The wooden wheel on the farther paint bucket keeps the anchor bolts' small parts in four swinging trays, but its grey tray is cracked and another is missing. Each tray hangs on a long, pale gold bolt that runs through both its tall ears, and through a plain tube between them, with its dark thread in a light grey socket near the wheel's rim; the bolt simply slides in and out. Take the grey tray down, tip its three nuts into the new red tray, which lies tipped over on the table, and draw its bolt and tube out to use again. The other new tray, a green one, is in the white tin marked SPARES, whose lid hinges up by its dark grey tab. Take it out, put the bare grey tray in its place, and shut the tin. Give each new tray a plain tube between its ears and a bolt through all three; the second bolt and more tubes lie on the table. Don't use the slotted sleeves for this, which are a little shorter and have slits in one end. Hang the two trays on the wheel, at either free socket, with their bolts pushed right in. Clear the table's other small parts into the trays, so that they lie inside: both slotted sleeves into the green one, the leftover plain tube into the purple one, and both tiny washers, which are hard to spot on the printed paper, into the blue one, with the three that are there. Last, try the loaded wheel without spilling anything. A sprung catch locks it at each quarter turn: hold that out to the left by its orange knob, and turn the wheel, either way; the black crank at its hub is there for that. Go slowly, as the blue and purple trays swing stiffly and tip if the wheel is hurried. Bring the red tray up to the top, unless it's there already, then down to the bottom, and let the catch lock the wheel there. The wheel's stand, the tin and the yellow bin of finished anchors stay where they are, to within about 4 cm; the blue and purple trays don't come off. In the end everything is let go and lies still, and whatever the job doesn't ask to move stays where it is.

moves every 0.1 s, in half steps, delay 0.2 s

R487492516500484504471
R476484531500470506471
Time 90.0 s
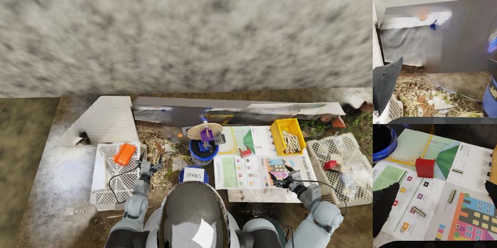C564 R613764318469557576593500537092e585745193 L449767342513528595599500486093e427739180

R474482543499464507477e614458531
R472486542495464509492e619444533
R475504538481472508500
R473510539471478509500
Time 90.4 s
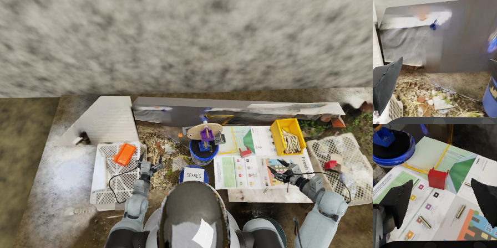C564 R607760325449555566581504558064e601739200 L449767342513528595599500486093e427739180

R471512540468484507500e606426565
R475516540464490502500e602414564
R480532530461496494500
R481532532464500491500
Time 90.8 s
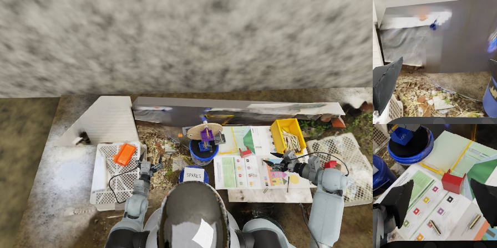C564 R601762333440565547574522564064e622724212 L449767342513528595599500486093e427739180

R480532530467504488500e611286571
R489548515461506479500e589268597
R487558510460508475500e549292625
R489556511463508474500
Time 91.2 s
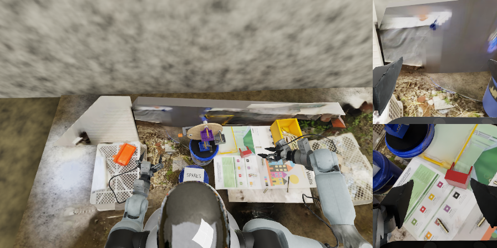C564 R597765340444575535577531557064e637698225 L449767342513528595599500486093e427739180

R495550513469508472500
R501558513471508466500e448370659
R488558513476510469500e442422638
R488552518480508467500
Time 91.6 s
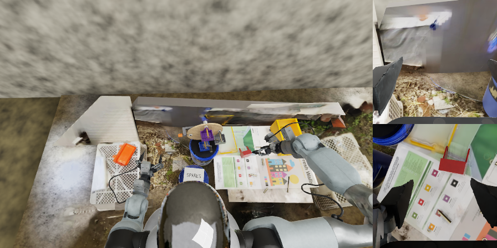C564 R594775345460590520586529543064e639659254 L449767342513528595599500486093e427739180

R490530508488504481500
R491526510491504484500
R496530512490508480500e435464585
R488528513490504480500e418458596
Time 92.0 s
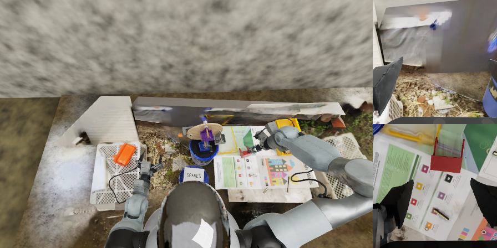C564 R593784347479597510593516533064e627648278 L449767342513528595599500486093e427739180

R503518507496500484500
R505518502495502489500
R499516503494504490500e445482551
R495514509495502489500e431476558
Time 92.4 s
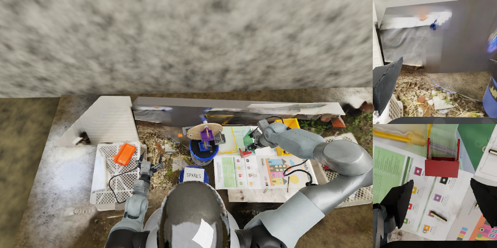C564 R591788349489599506595508530064e616643291 L449767342513528595599500486093e427739180

R501512508495500489500
R505512502496502491500
R502510506497502493500e450490536
R497508508497502493500e439486540
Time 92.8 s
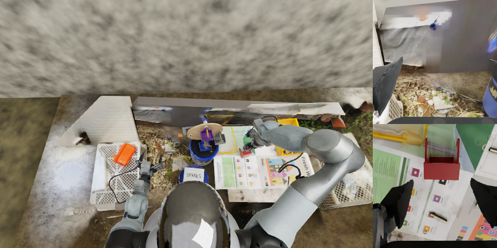C564 R590791350496600503596503529064e607641299 L449767342513528595599500486093e427739180

R502510506496502491500
R505508502
R503504501e476496514
Re479492511
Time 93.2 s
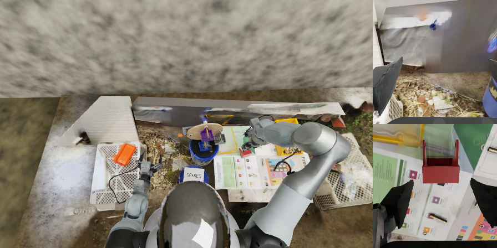C564 R589793351500600501596500527064e599640304 L449767342513528595599500486093e427739180

hold
hold
hold
hold
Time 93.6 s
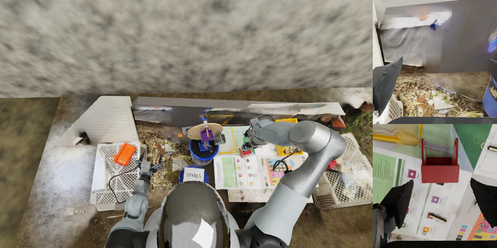C564 R590793351500600501596500527064e597640305 L449767342513528595599500486093e427739180

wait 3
R500520500
R498536501
R497538497
R497530499e471516525
R499526503e467512524
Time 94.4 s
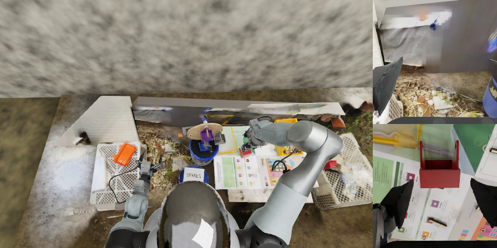C564 R589798351500600501596500527064e596642307 L449767342513528595599500486093e427739180

R505524496
R505516496
R501512497
R500512500e479508513
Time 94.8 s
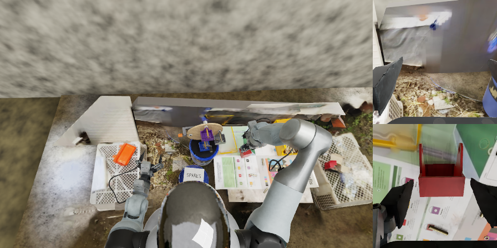C564 R589801352500600501596500527064e592645311 L449767342513528595599500486093e427739180

R499514498e476508514
R503514497
R504514494
R500514496
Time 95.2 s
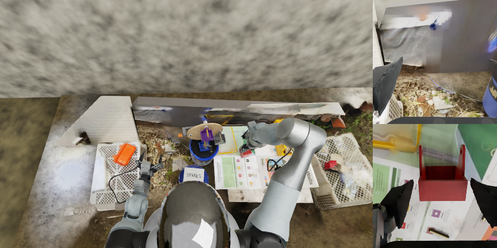C564 R589804352500600501596499527064e589646312 L449767342513528595599500486093e427739180

R501510497
R499504498e488504507
Re487500505
hold
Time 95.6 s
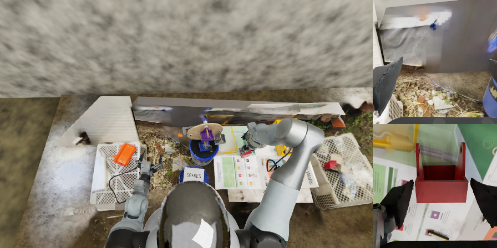C564 R589805352500600501596500527064e589647313 L449767342513528595599500486093e427739180

hold
hold
R499502498498500501495
R499502498498500501495
R502502499499500498495
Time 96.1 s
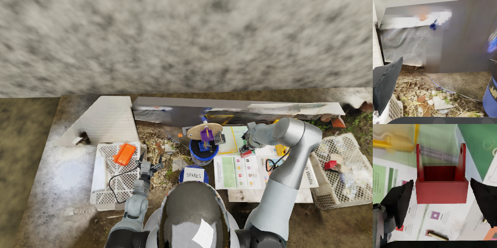C564 R589805352500600501596500527064e587647314 L449767342513528595599500486093e427739180

R502502499499500498495
R501502497500500500495
R501502497500500500495
R501502497500500500495
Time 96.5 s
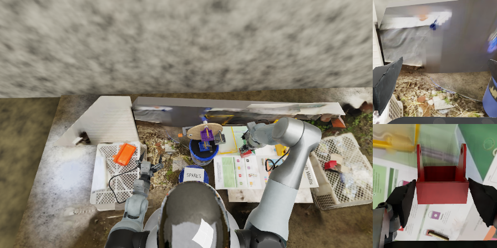C564 R589805352500600501596499527058e587647314 L449767342513528595599500486093e427739180

R501500497498498501495
R501500497498498501495
R502502499500500500495
R504502498499500498495
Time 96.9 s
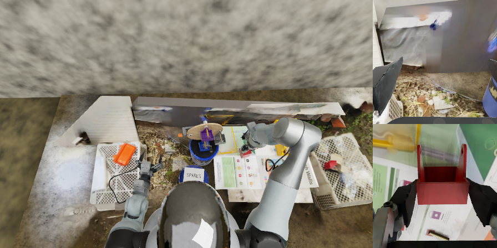C564 R589805352500600500596500528054e587647314 L449767342513528595599500486093e427739180

R504502498499500498508
hold
hold
hold
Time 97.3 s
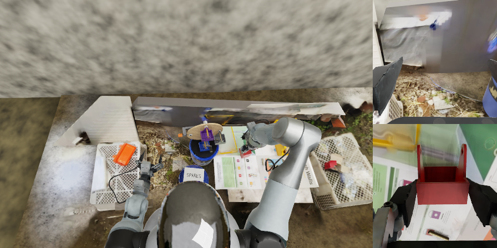C564 R589805352500600500596500528054e587646313 L449767342513528595599500486093e427739180

R502470499
R501438497
R495442498503486507500
R489466489505474513500
R490490476503470514500
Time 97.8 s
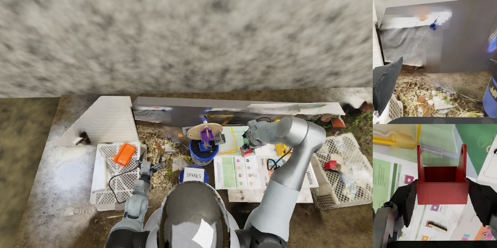C564 R589797353499600501595501532054e588642311 L449767342513528595599500486093e427739180

R486498477506466515500
R487502479507466517500
R488502477505466517500
R487502479506466515500
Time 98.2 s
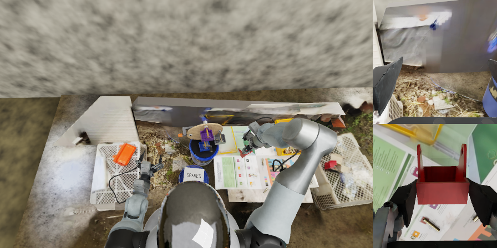C564 R586796349488599504584508554054e592639307 L449767342513528595599500486093e427739180

R488502481506466515500
R487502479504466516500
R490502480506466515500e533514486
R491502484506464515500e535516486
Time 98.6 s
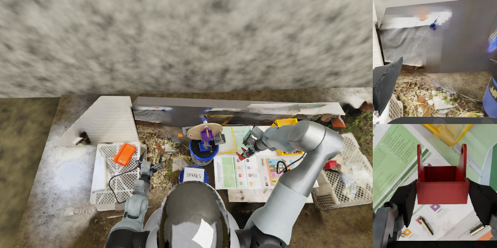C564 R583796345475597503566514574054e597640306 L449767342513528595599500486093e427739180

R485502485507466517500
R487502488507466517500
R487504484507464517500
R490504487507464517500
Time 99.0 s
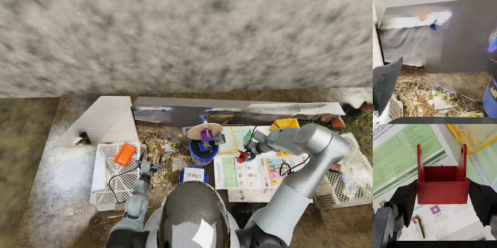C564 R580796341464593500542516589054e602643304 L449767342513528595599500486093e427739180

R489502485507466517500
R490502487508466514500
R489504485508466514500
R488504486506464515500e529532491
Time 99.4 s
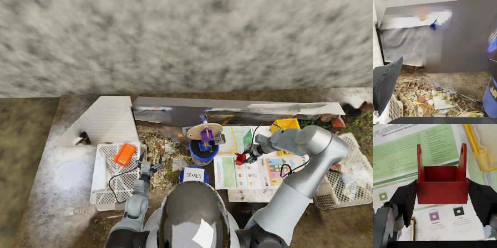C564 R578797338454589494516515598054e605648304 L449767342513528595599500486093e427739180

R489504485506464515500e535536486
R485500491508466519500
R487500488507466517500
R491504489508466514500e531540485
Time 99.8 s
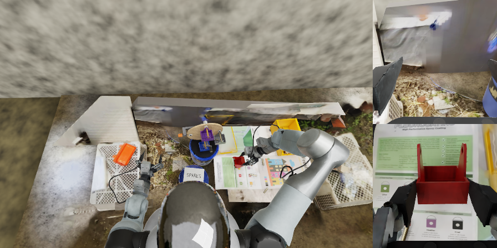C564 R575797334447583485488510599054e609654303 L449767342513528595599500486093e427739180

R490504487508464514500e539544480
R486506493507470517500
R487512495506472515500
R496530495505484507500e519550492
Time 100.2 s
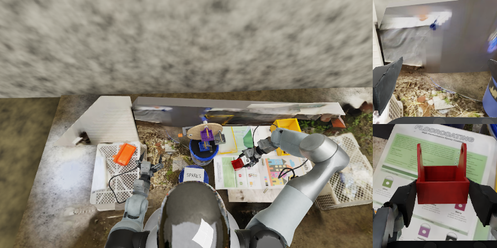C564 R572797331443578475463503593054e613662301 L449767342513528595599500486093e427739180

R498542501
R505536502502500499500
R510526504e518534486
R516520513504500494500e525528477
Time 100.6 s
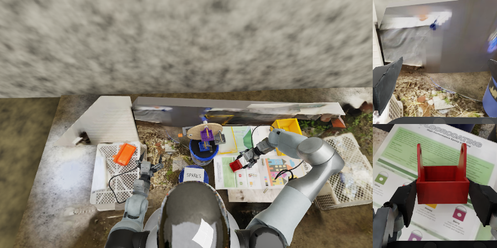C564 R572804329443577473457500590054e615670301 L449767342513528595599500486093e427739180

R521520513503502492500
R517520510503500492500
R520522511504500490500e514516486
R518522508504500490500e518518482
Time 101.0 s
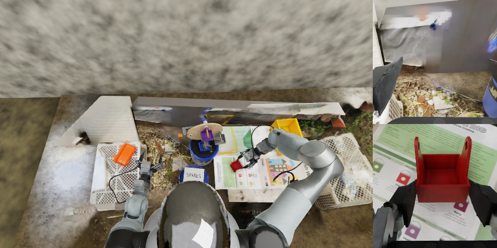C564 R575808332447581474456500590054e618674298 L449767342513528595599500486093e427739180

R510518504504500494500
R507516501
R504510500
R504510500501500497500e510512487
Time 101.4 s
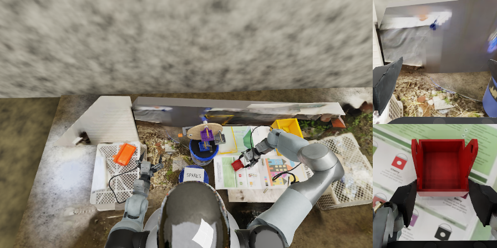C564 R578811333451584476456500590054e619676297 L449767342513528595599500486093e427739180

R505510502502500495500e514512486
R504510500
R504512500501500497500
R506514500502500495500
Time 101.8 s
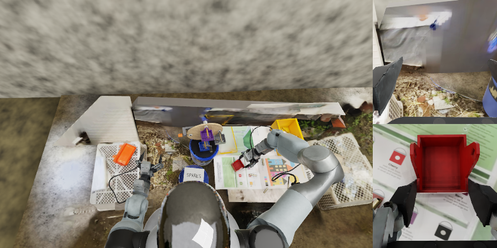C564 R579813334453585477456500590054e620678296 L449767342513528595599500486093e427739180

R506512498
R503508497
R502506495e506508493
R502506495e506508493
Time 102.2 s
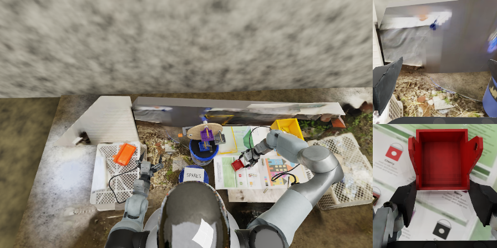C564 R579814334454586478456499590054e620678296 L449767342513528595599500486093e427739180

R502504495
R502504495
R502504495
R502504495
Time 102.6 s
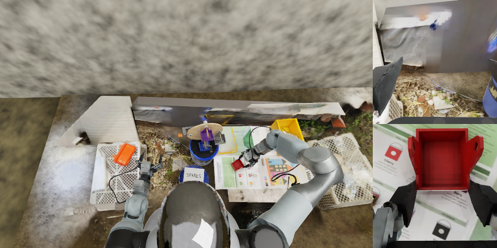C564 R579815335454586478456499590054e621679295 L449767342513528595599500486093e427739180

R502504495
R502504495
R502502495
R502502495
R502502495
R502502495
R502502495500500500514
R502502495500500500512
R500500500500502500509
R498498505
R496496506
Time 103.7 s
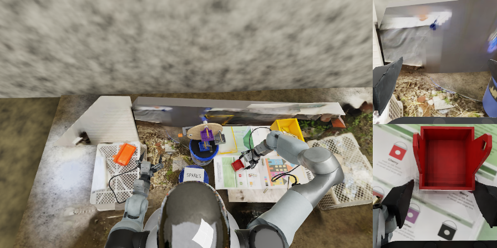C564 R580816333455586478456500590065e621679295 L449767342513528595599500486093e427739180

R496496506
R496496506
R496496506
R496496506
R508472510
R519448514
R527436519
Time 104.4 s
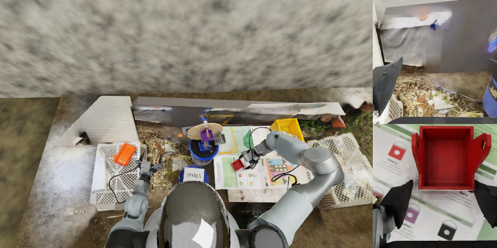C564 R580814333455586478456501590065e622678294 L449767342513528595599500486093e427739180

R524436516
R515462509e517492478
R504486505e510504487
hold
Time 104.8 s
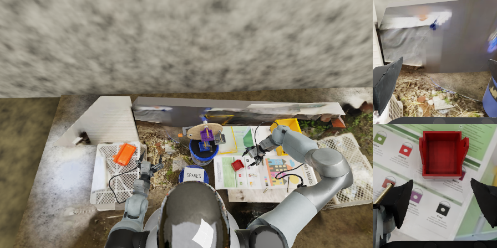C564 R585803337455587478457500590065e624673291 L449767342513528595599500486093e427739180

hold
hold
hold
R509472496497514503470
R519444494495530504470
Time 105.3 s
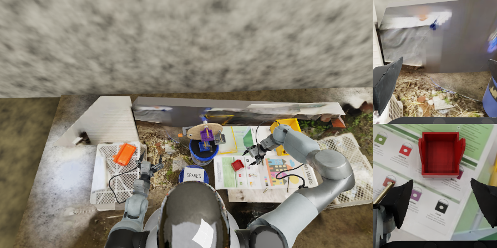C564 R585803336454586478457500590065e627673287 L449767342513528595599500486093e427739180

R528430499495538504477
R522428495496538506492
R522428495496538506500
R521428494494538507500
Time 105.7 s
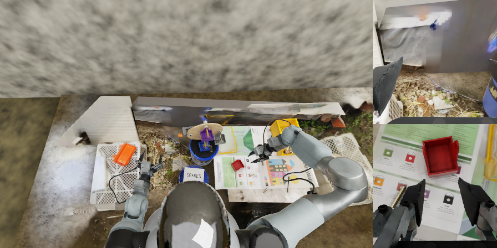C564 R589793336449585485476503597037e632670279 L449767342513528595599500486093e427739180

R518428497496538506500
R520428496496538506500
R516430496495538509500
R514432498497536508500
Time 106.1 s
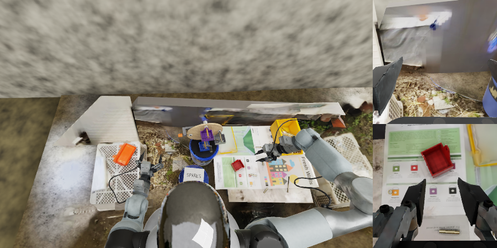C564 R594779335444583497504507600036e639668261 L449767342513528595599500486093e427739180

R507440501496536512500
R503448501495534515500
R498458501494534517500
R494462502498534520500
